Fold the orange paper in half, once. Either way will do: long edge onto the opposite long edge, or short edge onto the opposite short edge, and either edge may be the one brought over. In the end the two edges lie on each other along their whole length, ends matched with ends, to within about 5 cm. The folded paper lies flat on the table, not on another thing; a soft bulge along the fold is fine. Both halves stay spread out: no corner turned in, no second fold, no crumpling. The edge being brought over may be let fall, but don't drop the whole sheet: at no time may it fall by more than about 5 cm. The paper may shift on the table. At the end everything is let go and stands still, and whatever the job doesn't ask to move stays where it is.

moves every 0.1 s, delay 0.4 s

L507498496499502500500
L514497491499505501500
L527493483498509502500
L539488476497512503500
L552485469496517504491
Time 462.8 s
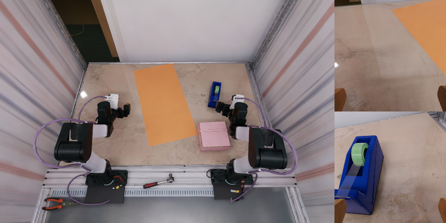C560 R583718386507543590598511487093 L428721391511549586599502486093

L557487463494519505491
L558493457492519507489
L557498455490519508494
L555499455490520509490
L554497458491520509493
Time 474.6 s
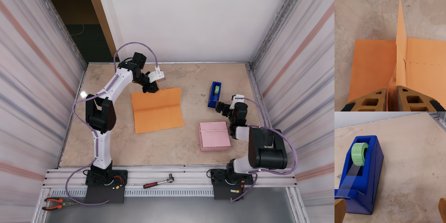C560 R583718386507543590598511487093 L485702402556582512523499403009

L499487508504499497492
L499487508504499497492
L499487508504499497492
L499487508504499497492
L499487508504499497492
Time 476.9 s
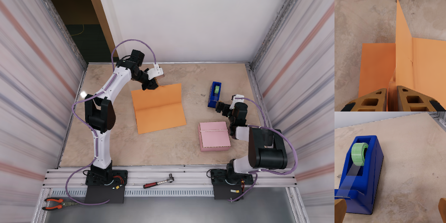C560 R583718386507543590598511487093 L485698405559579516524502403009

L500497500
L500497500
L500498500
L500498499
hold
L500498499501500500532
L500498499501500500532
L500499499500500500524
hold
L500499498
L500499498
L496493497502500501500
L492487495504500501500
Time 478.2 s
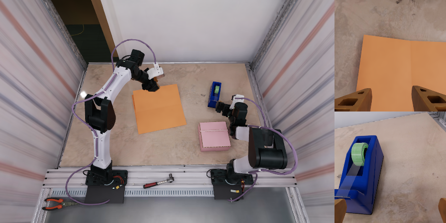C560 R583718386507543590598511487093 L485698406559579517524503403040

L483480488507500502500
L474473481509500503500
L463472471511500503500
L457474467512500504500
L454484463511500505500
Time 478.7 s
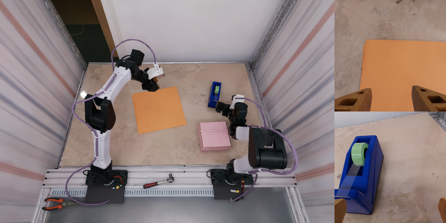C560 R583718386507543590598511487093 L483697405559579518524504403040

L455491463510501505500
L460498466508501504500
L465500469507502504500
L474501474506502503500
L481502477505503502500
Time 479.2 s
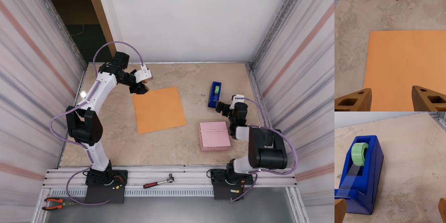C560 R583718386507543590598511487093 L466687392557577529525517405040

L491502484503503501500
L496503489501503501500
L499504492
L500504492
L499504492
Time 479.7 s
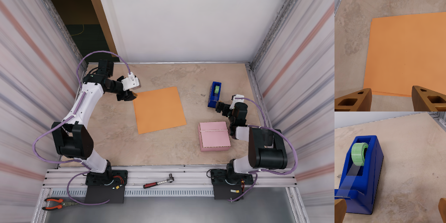C560 R583718386507543590598511487093 L456686386555576533525523406040

L499504492
L499504492
L499504492
L499504492
L499504492
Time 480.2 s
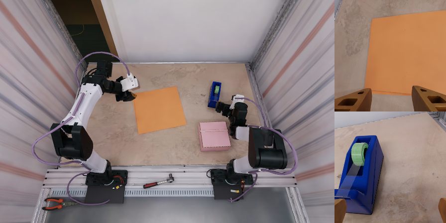C560 R583718386507543590598511487093 L456686386556576533523524406040

L499503493
L500501495
L500501497
L500501498
L500502498
L500502498
L500502498
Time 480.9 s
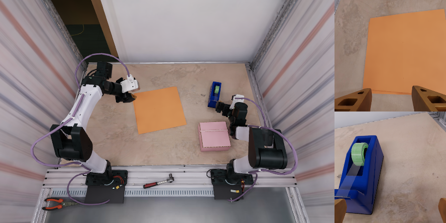C560 R583718386507543590598511487093 L456687384556576533522524406040

L500501499
hold
hold
hold
hold
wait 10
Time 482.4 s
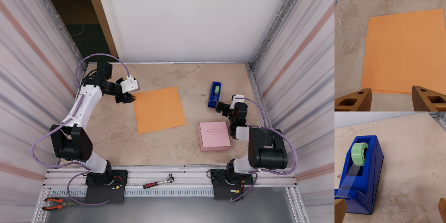C560 R583718386507543590598511487093 L456687384556577532522523405040

done
